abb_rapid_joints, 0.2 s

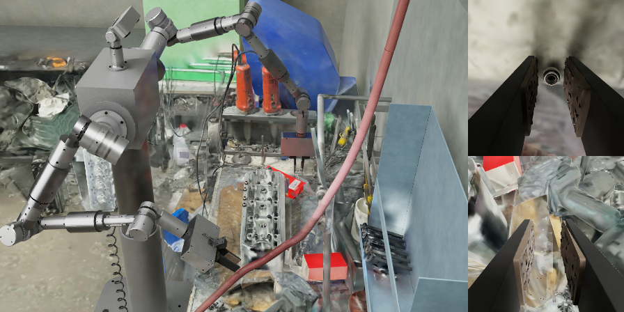R joints 61 -105 -69 -132 32 54 -10, 372 -437 157, 78 2 -62, 0 -100 -2, 19. L joints -29 89 84 -79 -29 -38 95, 557 239 18, 0 0 -100, 100 6 0, 19. Camera 487 -1560 1301, -9 82 -56, 99 10 0
T_ROB_R: MoveAbsJ [60.5,-104.6,-68.8,-132.4,32.2,53.5,-9.8], vmax, fine, tool0;
T_ROB_R: g_MoveTo 18.9;
T_ROB_L: MoveAbsJ [-29.4,88.8,83.7,-79.1,-28.8,-37.9,95.0], vmax, fine, tool0;
T_ROB_L: g_MoveTo 18.7;

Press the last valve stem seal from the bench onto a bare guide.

T_ROB_R: g_MoveTo 19.4;
T_ROB_L: MoveAbsJ [-29.3,88.3,83.1,-80.1,-29.1,-36.2,95.7], vmax, fine, tool0;
T_ROB_L: g_MoveTo 16.7;
